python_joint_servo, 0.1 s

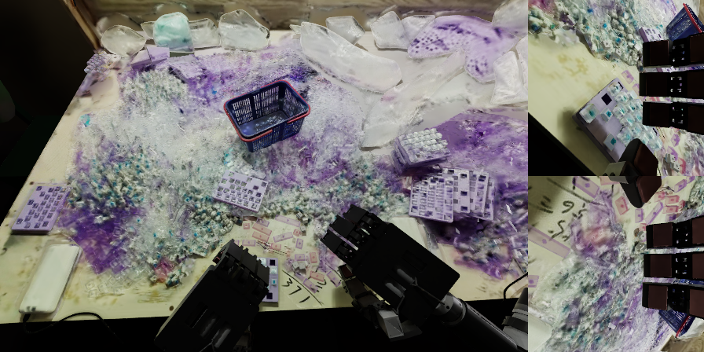R joints 108 -58 -148 -79 20 -37 -11, 327 -179 105, 1 85 -52, 99 5 11, 36, tips -22 92 161, -34 129 158, -38 149 132, -40 167 106. L joints 98 107 102 40 -143 -63 17, 274 31 70, 10 -85 -51, -99 -6 -10, 31, tips -19 -100 155, -32 -131 149, -39 -149 123, -38 -168 97. Camera 215 1 619, 53 -3 -85, -3 -100 2
right.servo_j([1.884, -1.006, -2.581, -1.372, 0.357, -0.638, -0.186])
right.gripper.move(0.036)
right.move_thumb(-0.022, 0.092, 0.161)
right.move_index(-0.034, 0.129, 0.158)
right.move_middle(-0.038, 0.149, 0.132)
right.move_ring(-0.040, 0.167, 0.106)
left.servo_j([1.716, 1.866, 1.782, 0.704, -2.501, -1.107, 0.302])
left.gripper.move(0.031)
left.move_thumb(-0.019, -0.100, 0.155)
left.move_index(-0.032, -0.131, 0.149)
left.move_middle(-0.039, -0.149, 0.123)
left.move_ring(-0.038, -0.168, 0.097)

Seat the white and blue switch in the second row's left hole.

right.gripper.move(0.035)
right.move_middle(-0.038, 0.148, 0.132)
left.servo_j([1.734, 1.861, 1.768, 0.717, -2.508, -1.107, 0.321])
left.gripper.move(0.030)
left.move_thumb(-0.020, -0.100, 0.156)
left.move_middle(-0.039, -0.148, 0.123)
left.move_ring(-0.038, -0.167, 0.097)
